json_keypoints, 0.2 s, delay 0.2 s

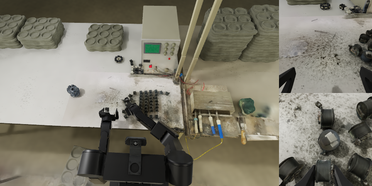R 497 90 28, 48 34 -81, 59 -81 0, 27. L 453 233 93, 95 1 -32, 0 -100 -2, 99. Camera -95 -35 1268, 51 3 -86, 3 -100 -1
{"right": {"points": [440.2, 48.2, 125.2, 483.6, 108.5, 28.1, 511.2, 70.6, 28.2]}, "left": {"points": [339.6, 232.4, 131.6, 453.0, 173.6, 91.3, 453.2, 292.4, 94.0]}}

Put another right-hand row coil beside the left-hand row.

{"right": {"points": [439.4, 47.2, 121.5, 476.3, 113.6, 23.3, 513.7, 62.4, 23.3]}}
